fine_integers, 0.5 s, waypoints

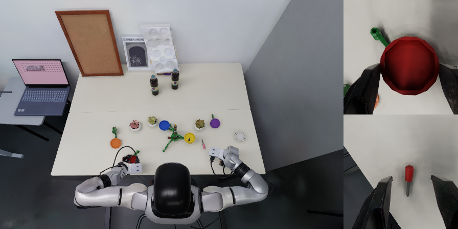R 202 -264 40, 0 2 -100, 94 -33 -1, 44. L 185 242 30, 48 -15 -86, -87 -1 -49, 61. Camera -9 14 1030, 44 1 -90, 3 -100 1
20236,-26426,4035,-25490,-18083,-99,4408,18493,24188,3033,-19610,20158,-6672,6142

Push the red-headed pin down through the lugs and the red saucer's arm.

20202,-26598,1501,-25582,-18046,-28,4444,18500,24187,3033,-19610,20156,-6674,2090
